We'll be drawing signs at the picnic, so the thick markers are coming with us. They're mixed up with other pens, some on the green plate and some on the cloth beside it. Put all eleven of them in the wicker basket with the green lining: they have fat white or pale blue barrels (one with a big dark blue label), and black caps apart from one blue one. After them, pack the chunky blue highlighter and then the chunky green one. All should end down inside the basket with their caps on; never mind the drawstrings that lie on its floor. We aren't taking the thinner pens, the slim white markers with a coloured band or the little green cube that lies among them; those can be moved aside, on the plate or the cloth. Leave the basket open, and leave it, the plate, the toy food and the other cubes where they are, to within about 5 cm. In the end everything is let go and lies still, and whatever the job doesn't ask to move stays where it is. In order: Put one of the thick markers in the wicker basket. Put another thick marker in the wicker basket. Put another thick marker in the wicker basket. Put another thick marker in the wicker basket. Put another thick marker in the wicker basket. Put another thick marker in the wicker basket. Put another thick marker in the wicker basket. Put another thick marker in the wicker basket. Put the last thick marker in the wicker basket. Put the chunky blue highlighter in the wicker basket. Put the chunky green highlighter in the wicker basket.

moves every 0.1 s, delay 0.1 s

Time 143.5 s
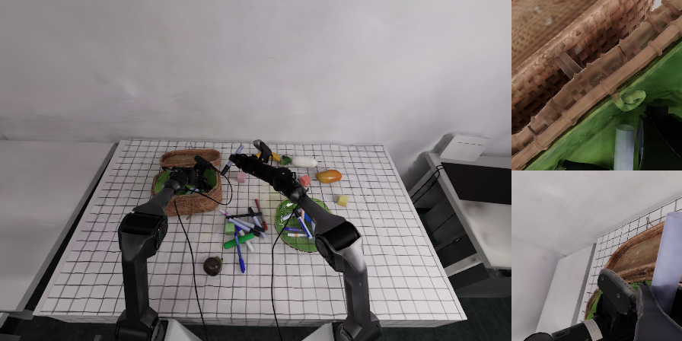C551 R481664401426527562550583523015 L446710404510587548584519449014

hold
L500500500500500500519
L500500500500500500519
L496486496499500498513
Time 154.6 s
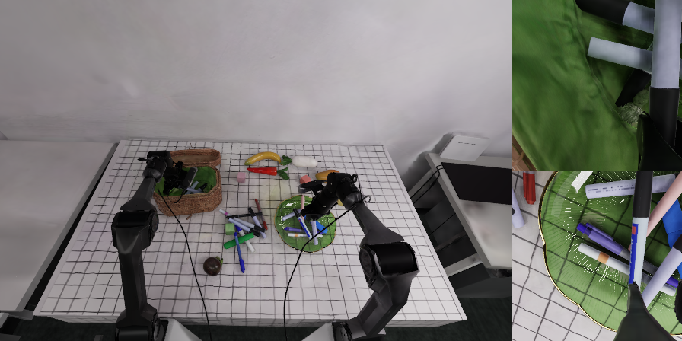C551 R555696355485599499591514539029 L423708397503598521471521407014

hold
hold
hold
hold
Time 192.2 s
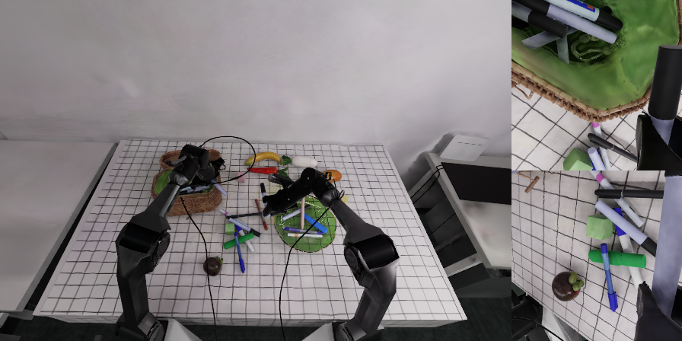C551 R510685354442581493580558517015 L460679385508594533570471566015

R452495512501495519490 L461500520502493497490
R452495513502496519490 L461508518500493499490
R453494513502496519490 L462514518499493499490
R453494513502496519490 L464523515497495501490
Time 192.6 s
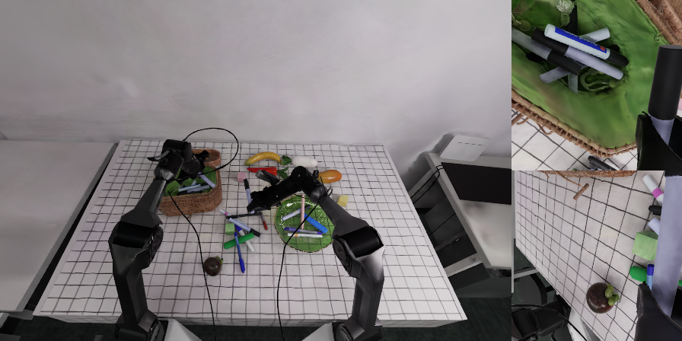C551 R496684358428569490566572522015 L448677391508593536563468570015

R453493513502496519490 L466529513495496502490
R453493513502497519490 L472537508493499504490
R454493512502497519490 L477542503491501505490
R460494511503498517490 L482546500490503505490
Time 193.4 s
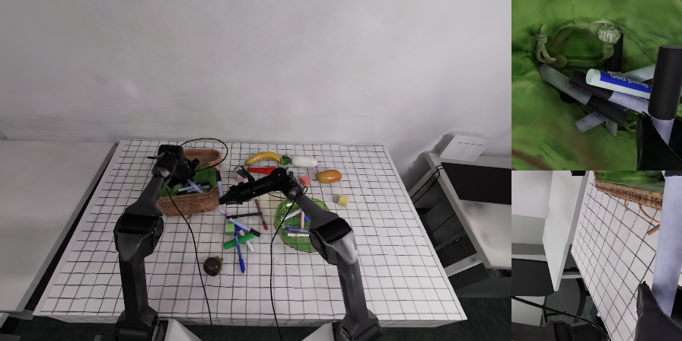C551 R471682364411543485537588529015 L436695394503597523566481573015

R487497506501500506490 L491525500495502503490
R486497505501500506490 L492523500495502503490
R486497504501500507490 L492520501496501503490
R486497504501500507490 L493519501496501503490
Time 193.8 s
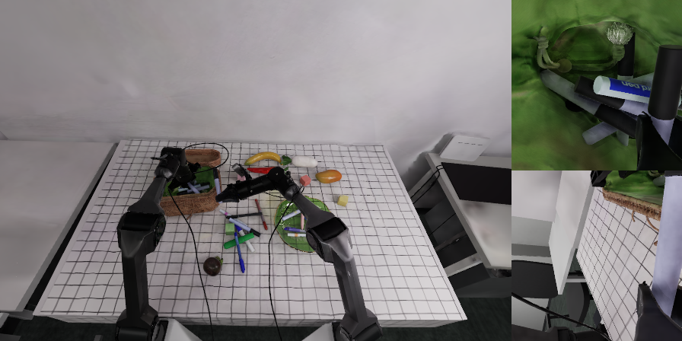C551 R468681366409539486533590530015 L435701394502598519568485572015

R490498503501500505490 L493515500497500502490
R491498504501501505490 L493514499497501502490
R490498504501501505490 L493514499496501502490
R490498505501501505490 L494515499496500502490
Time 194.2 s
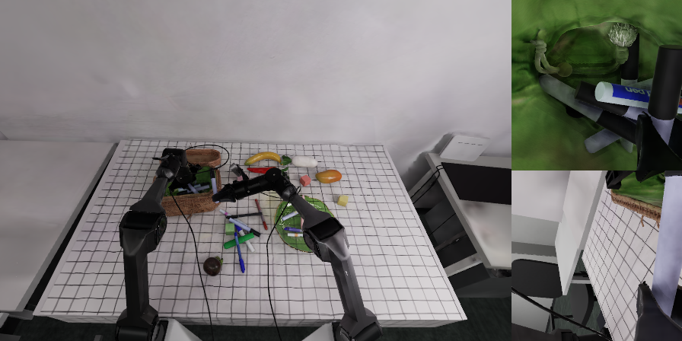C551 R465681366408535485529591530015 L435703394501599517569487571015

R493498504501501504490 L494517499496500502490
R496498503501501503490 L494517498496499502490
R497498503 L494515498497499502490
R497499503 L494513498497499502490
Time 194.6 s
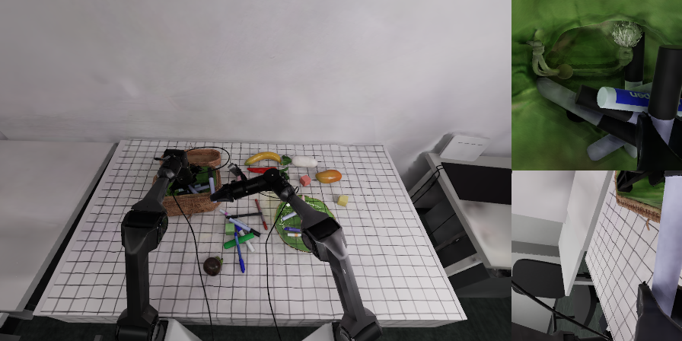C551 R463681366407533485527591531015 L435706394501599515570489571015

R497499503 L494511499497499501490
R498499503 L494511499497499501490
R499499502 L494511498497499502490
L494511498
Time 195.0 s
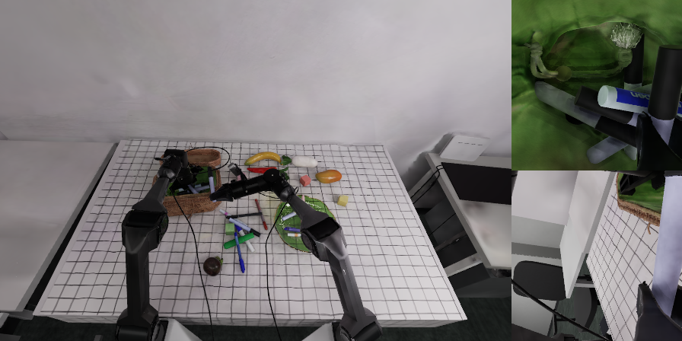C551 R463681367406532486526591531015 L435706394501599515570489571015

L495509498
L495509498
L496508498
L496507497
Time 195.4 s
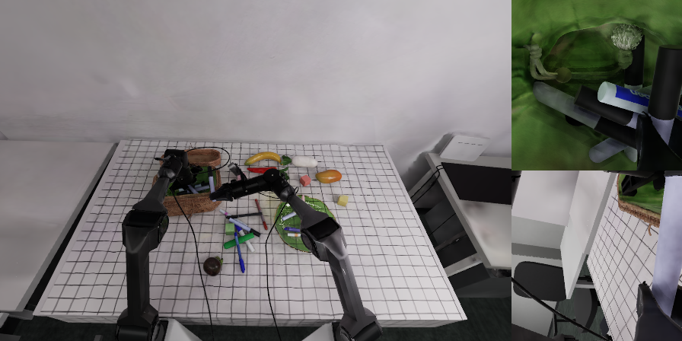C551 R463680367406531486526591531015 L435707394500599515570489571015

L496507497
L497506497
L497506497
L497506497
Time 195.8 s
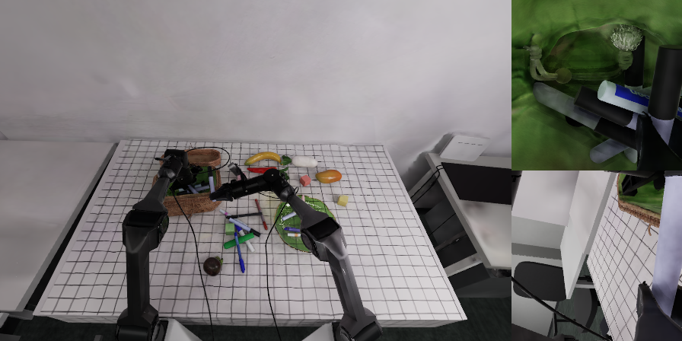C551 R463680367406531486526591531015 L435707395500599515569489571015

L497506497
L497506497
L499502499499500500517
L501499501500500500517
L501486503504504498512
L504471506509508495500
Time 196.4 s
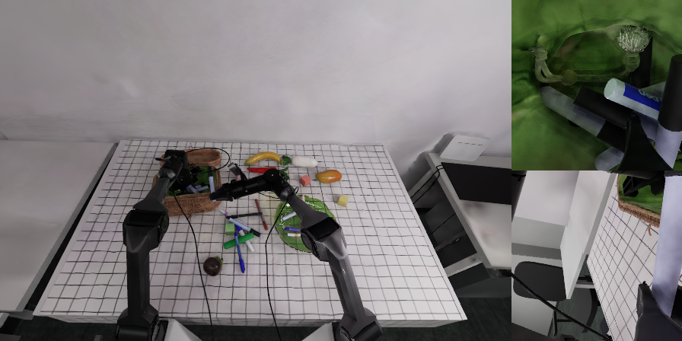C551 R463680367406531486526591531015 L434708394499599513570491571030

L508457501511514492500
L514444498514518489500
L522435493516520487507
L526434488516521487507
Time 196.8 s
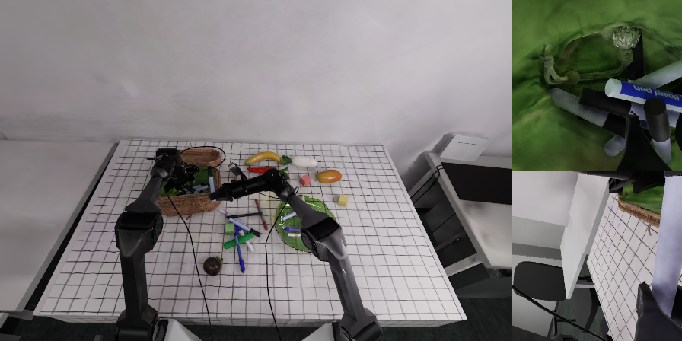C551 R463680367406531486526591531015 L433701392507598517578484561033

L530437484516521488509
L531439482516521488506
L533444483516520489509
L533448485515518490507
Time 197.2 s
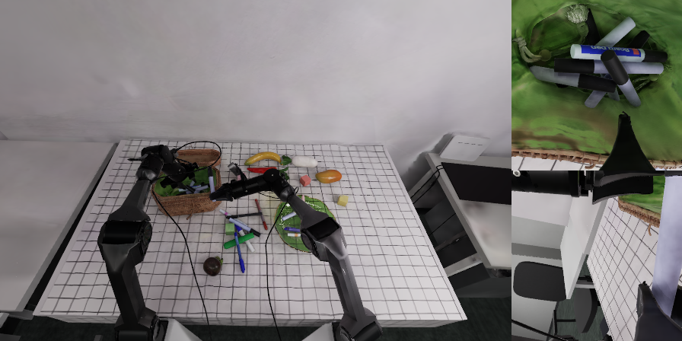C551 R463680367406531486526591531015 L440686386523594524586469540044

L536453487515517491508
L539456487515516492505
L543465491514515492500
L546472495514514493500
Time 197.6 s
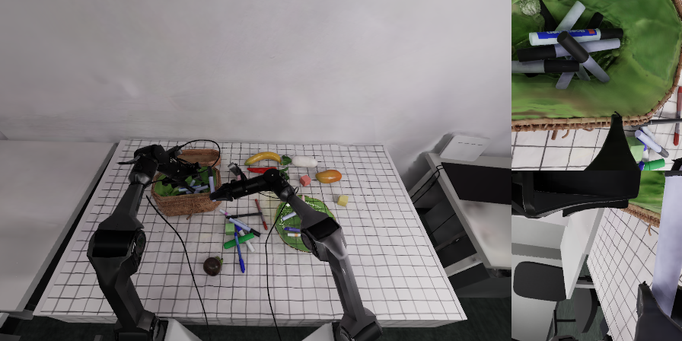C551 R463680367406531486526591531015 L447676381534590527589459522053

L537477499512510494500
L528484503510506495500
L521489506508503496500
L518491507507501496500
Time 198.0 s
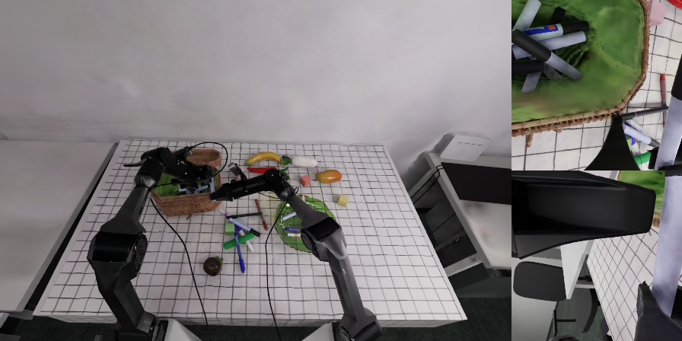C551 R463680367406531486526591531015 L456676380540587529589456511053

L517492506506501496500
L517494506505501496500
L517495506505501496500
L517495506505501496500
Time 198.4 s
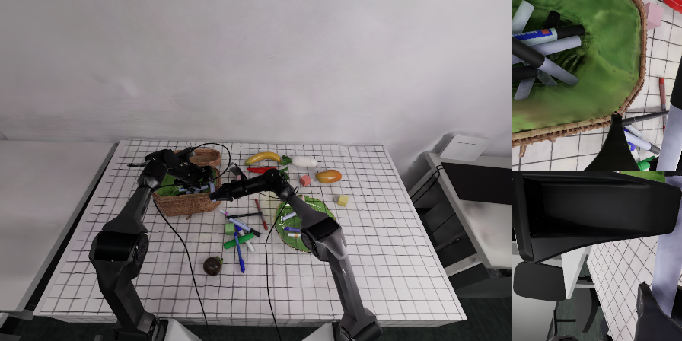C551 R463680367406531486526591531015 L457678381540587530589456510053

L516495506505501496500
L515492505505501496500
L515492505505501496500
L515492505505501496500
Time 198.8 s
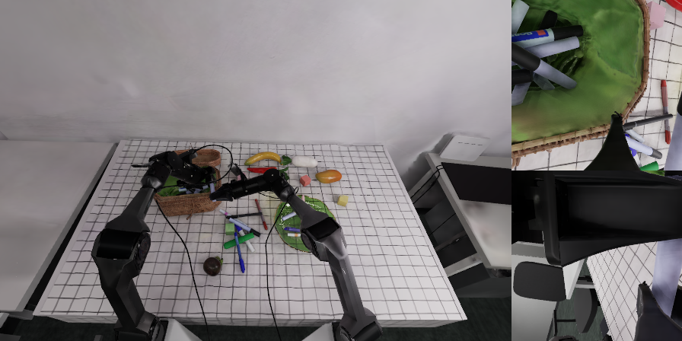C551 R463681367406531486526591531015 L459680382540586530589455510053

L515491505505501496500
L514489504505501496460
L513487503505501496460
L510487503504501497469
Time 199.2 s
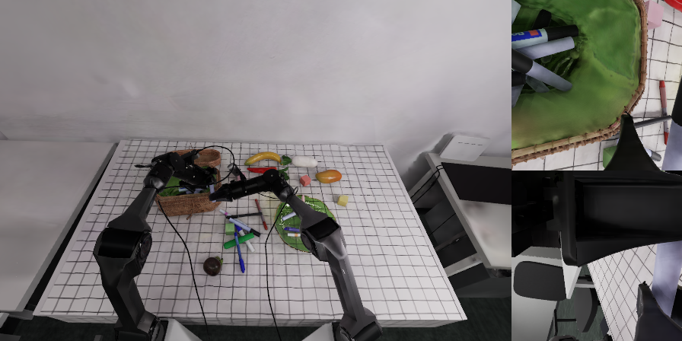C551 R462681366406532486526592531015 L461682382541586530589454509030

R502496502 L506488503504500498489
R503496503 L504488503504500498494
R503496503 L504489503504500498494
R502496502 L504490503504500498494
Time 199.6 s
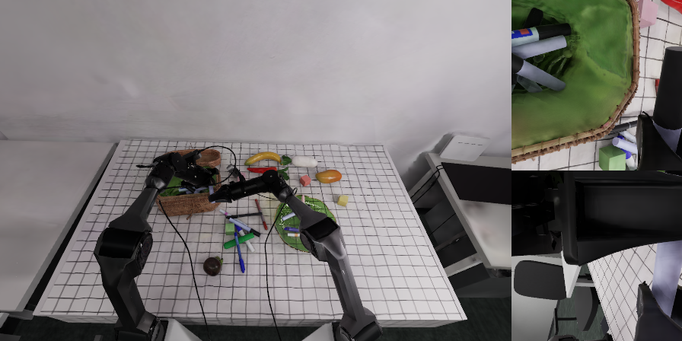C551 R462682366406532485526592530015 L462681382542585530588454508015

R502497502 L503491503503500498490
R502497501 L502492502
R501498500 L502493501
L501494501
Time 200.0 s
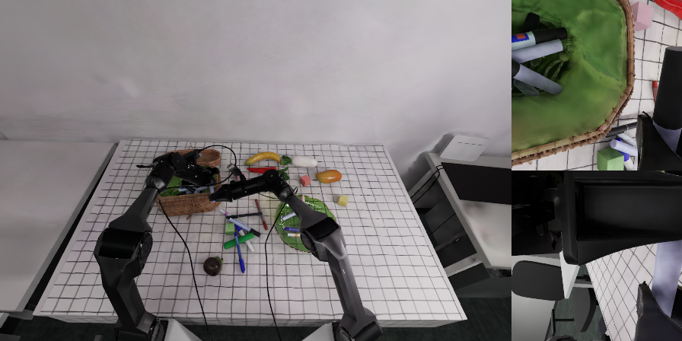C551 R462681367406532486526591532015 L463680383543585532588453507015

L501496501
L501497501
L501497500
L500498500
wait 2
R500501500499500500516 L500499500
R500501500499500500516
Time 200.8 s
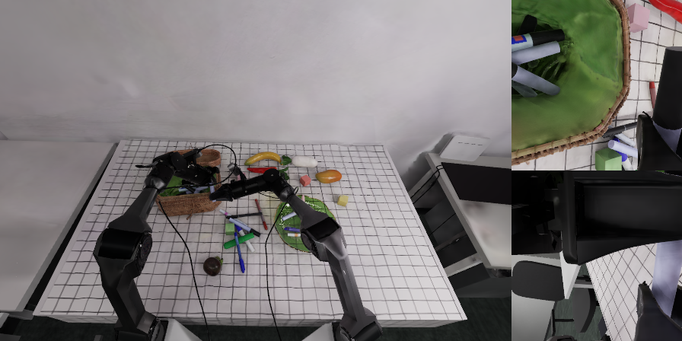C551 R462680367406532486526591532017 L463679383543584532588452506015

R512500501497501497511 L492498508502503503490
R523500500497501493500 L482499515504506508490
R533503500493504487500 L475501517506511513490
R538508499491506482500 L471507514505515518490
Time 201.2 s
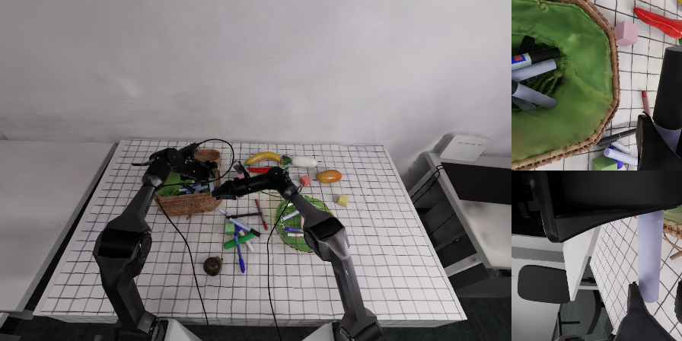C551 R467678368406532487528592527029 L461674387544582537588452502015

R537513498488508479500 L471511511504518520490
R535514497488509478500 L473512509504519521490
R533515496488510478500 L474514508503519521490
R532515496489510478500 L474515507503519522490
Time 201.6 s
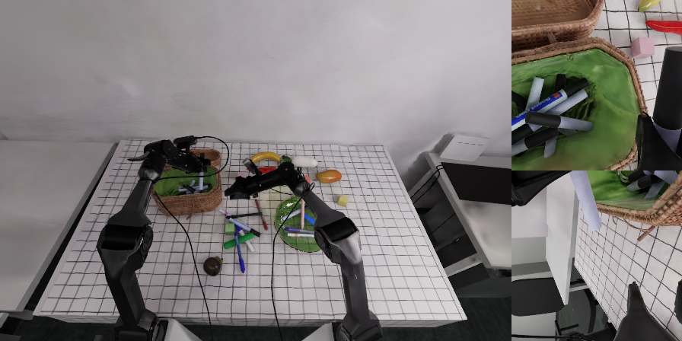C551 R479679368413548491547588512029 L453672393536585539593469482015

R532515497489511479500 L475519507502519522490
R532515497489512479500 L474522507501519522490
R532516497490514479500 L474528505499520521490
R532515497491514479500 L474533504497520521490
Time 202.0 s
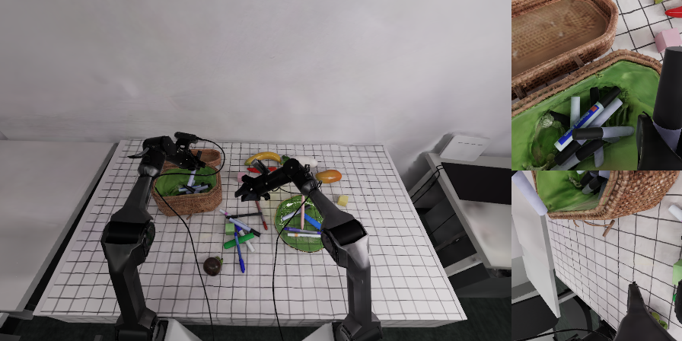C551 R489681368423564494564577493029 L447673396527588540592490461015

R532515498492515479500 L474542500494520520490
R532515499493516480500 L475548497492520519490
R533515499493517480500 L477553495490517516490
R532515499494517480500 L478556493489515514490
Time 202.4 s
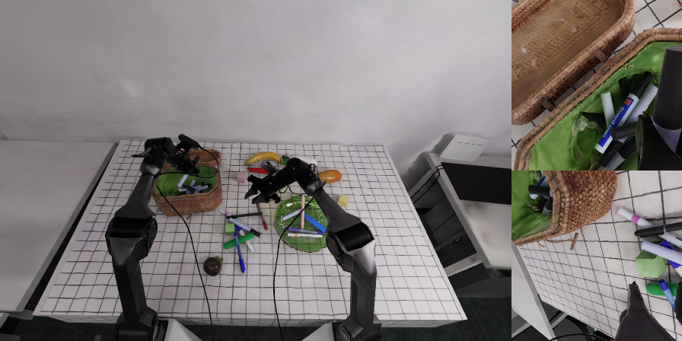C551 R498683367437577499575561474029 L440682398518592535582506443015

R532514499495518481500 L481553493488511511490
R532514498496518481500 L484548495489508509490
R531514498497518481500 L488538496492505507490
R531514498497518481500 L490529496493504506490
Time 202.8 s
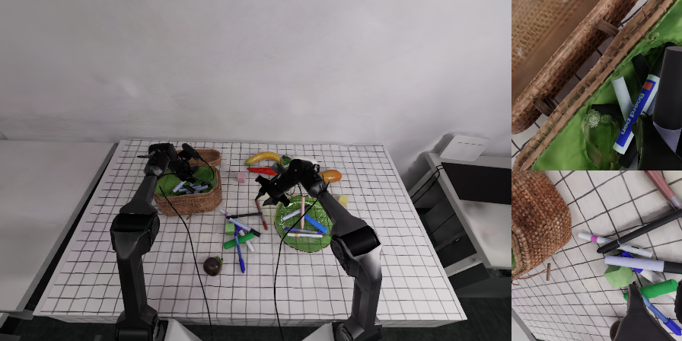C551 R509686367452588505577544453029 L436695397513596526575507434015

R531514498498518482500 L491524497494503505490
R531513499499519482500 L491524497495503505490
R532513499501519483500 L492525497495502504490
R532513500502519483500 L492525497495502504490
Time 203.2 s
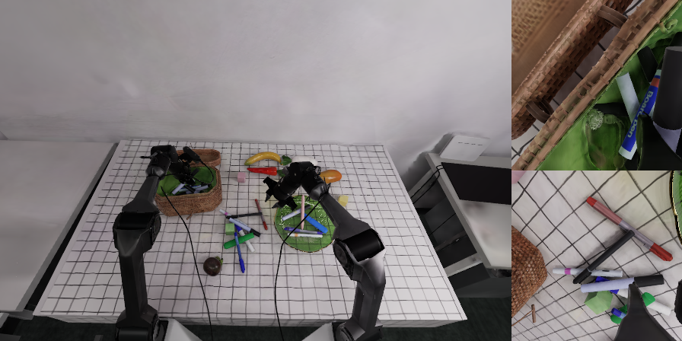C551 R519688366470595509570529435029 L434699398512596524573508432015

R533514501503519483500 L493526496495502504490
R533513504505519484500 L493527495495502504490
R530513504506517486500 L494524495495502504490
R526512505506514487500 L494520495495502504490
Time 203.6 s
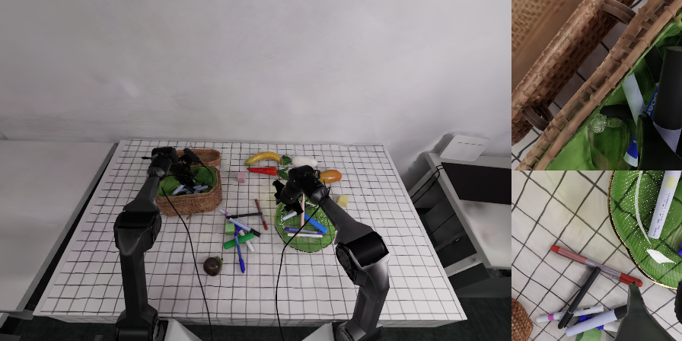C551 R529692365488598513558517420029 L434702398511597523573508432015

R516508505505508491500 L495517494495502503490
R511506504504505493500 L495516494496502503490
R509506504504503494500 L495515494496502503490
R510507504504503495500 L495515494496501503490
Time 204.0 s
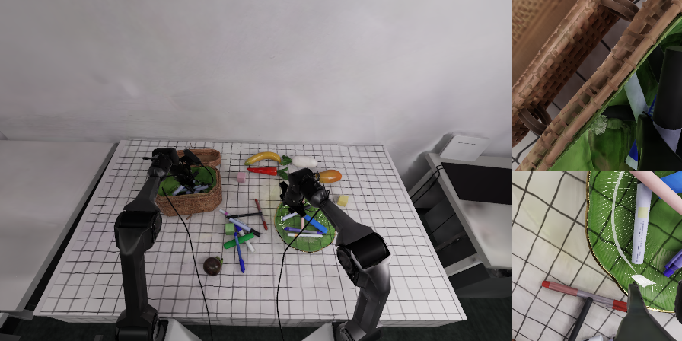C551 R535694365498599516548514414029 L433703398511597522573508432015

R510508504504502495500 L496512495496501503490
R507506504504500496500 L498509497497501502490
R507505504504500496500 L499505498
R507505505504500496500 L500501498
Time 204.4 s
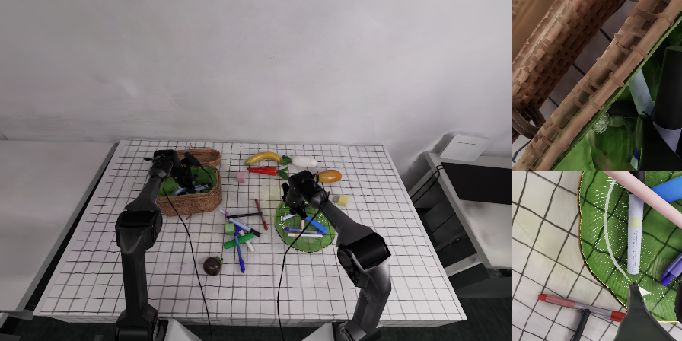C551 R537696365502599517545514412029 L432706397509598520572508431015

R507506505504500496500
R508507505503499496500
R509507505503499496500
R508507505503498497500
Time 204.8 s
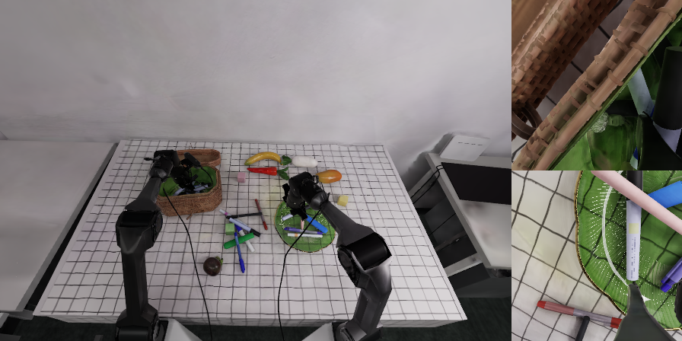C551 R539697365503598517544514411029 L432707397508598519572507431015

R507506505503498497500
R505504505503498497500
R504502504503498497500
R503502504502498497500
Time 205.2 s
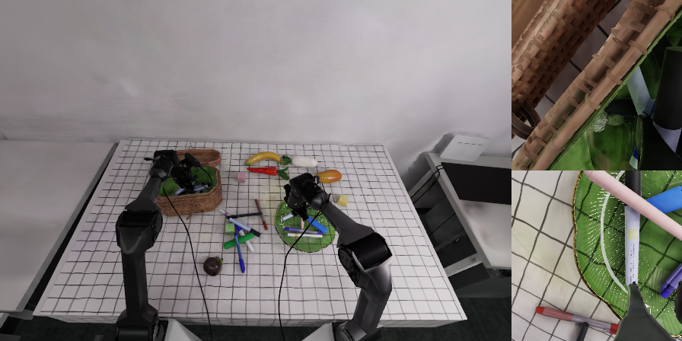C551 R540698365504598518543515411029 L432707397508598519572507431015

R503502504502498497500
R503502504502498497500
R502502503502498498500
R501502502
hold
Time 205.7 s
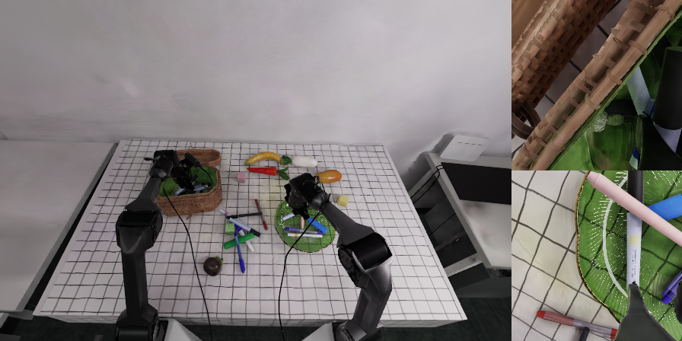C551 R541698366505598520545515412029 L432707397508598519572507431015

hold
hold
hold
R499512502 L500499501500500500518
R500524505 L500499501500500500518
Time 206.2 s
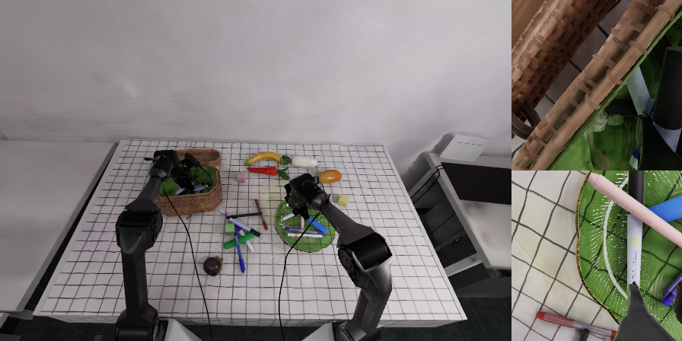C551 R541699366505598520545516412029 L432707397508598519572507431017

R500534507 L503486498502501500512
R501539508500499499500 L506473495503502500500
R503538509 L513466490504506502500
R504535509 L520464486504509503500
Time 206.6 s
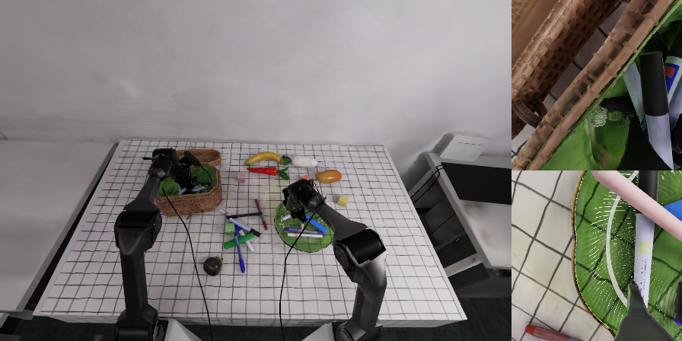C551 R540709368506598520547515413029 L432702396508597521571509430031

R504527508 L528469482504513504493
R504520506 L532475480503514504493
R503511504 L533479478502515505489
R503506502 L533481478502516505492
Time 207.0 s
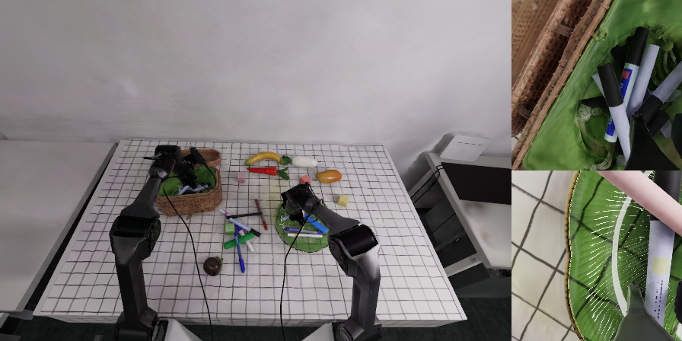C551 R541717370506598521548516414029 L440691391507597525561515422023

R503504501 L534483477502516506490
R503503501 L534485476502516506493
R503503500 L535488475501516506494
R503503500 L535491475501517506500
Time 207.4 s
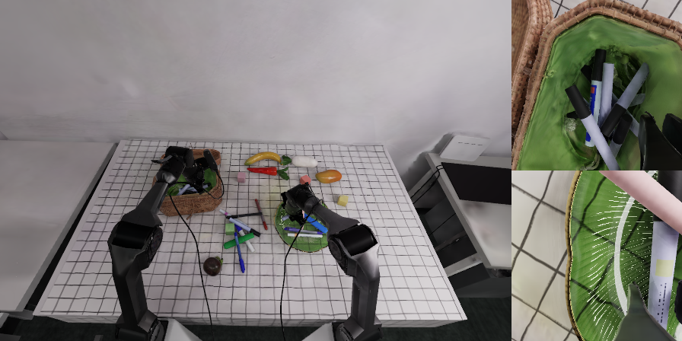C551 R541717370506598521548516414029 L451685384506596526545521413010

R503503500 L535495474501517506500
R502502500 L535497473501516507500
R501501500499500500478 L535500473501516507500
R500500500500500500478 L535501474501516506500
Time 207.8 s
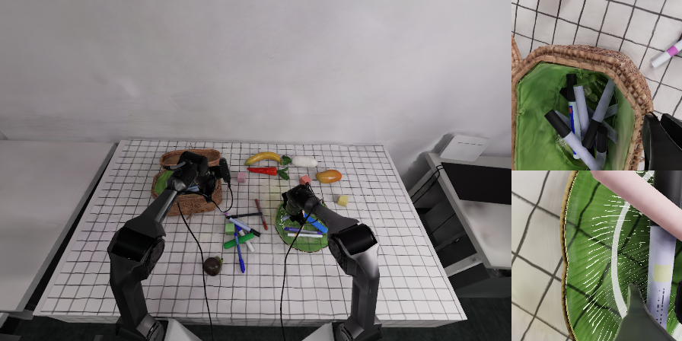C551 R542718370506598521547515413023 L462683375504597526526524406006

R500499500500500500490 L535502475501516506500
R500499500500500500494 L535503476501516506500
R498494499498500504494 L535505476501516505500
R497489498496500507494 L535506475501515505500
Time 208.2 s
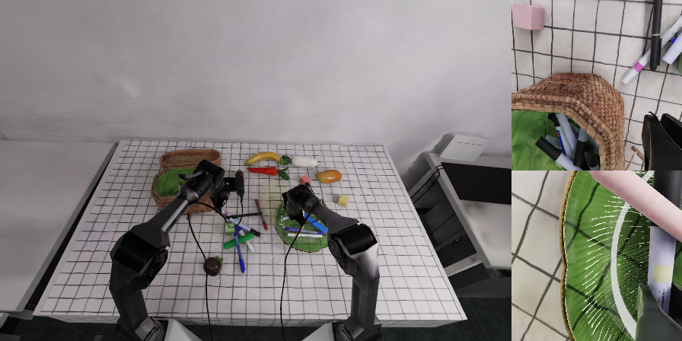C551 R542718370506598520547515413015 L473684366502597525507525403006

R495483497493499513490 L535508475501515505500
R492478496490499518490 L535508475501515505500
R490476494489499521490 L535509476501515505500
R488474493489499523490 L535510476501515505500
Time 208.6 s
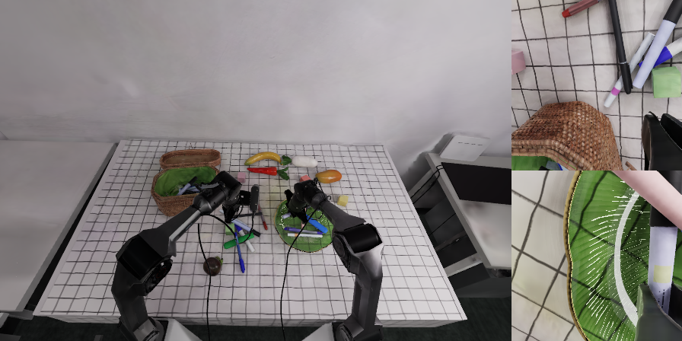C551 R541715370493599514544515412015 L484686358500597525488525404006

R487474492489498523490 L534513476500514506500
R487473493489498523490 L534517476500514506500
R484473492491498522490 L534521476499513506500
R481475490492498520490 L533522477498512506500
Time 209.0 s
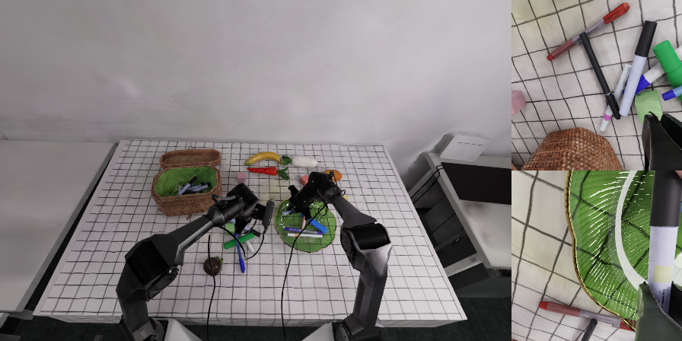C551 R539708369469595503540516409015 L495688349499596526472525407006

R476477487495498514490 L528520481498510506500
R472476485499499508490 L523517485499507505500
R477472489501499504490 L516513490499505503500
R483469491 L510510494499503502500
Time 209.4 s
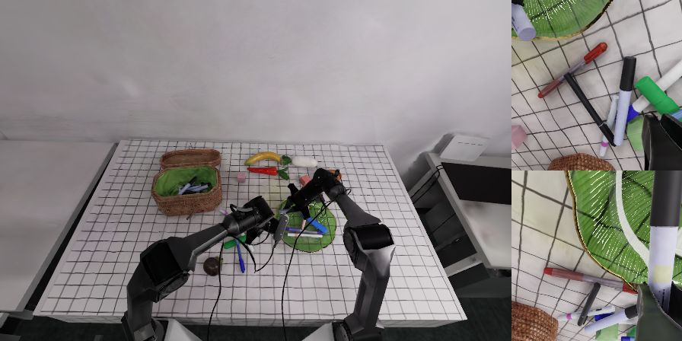C551 R534703366457590498538516409015 L504693343498597525460522411006

R488470493 L507508496
R493475496 L506506497
R494482497 L507508496499501502500
R495488497 L508509495
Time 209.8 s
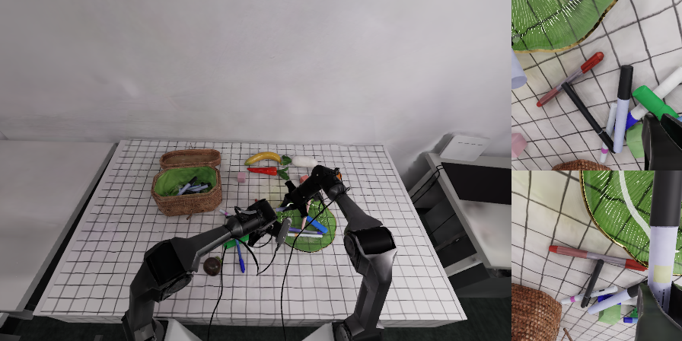C551 R531697365456590499537517409015 L505695342497597525458522412006

R495490497 L507508495
R495490497 L506509495
R495490497 L506509496499500502500
R496492498 L506509496
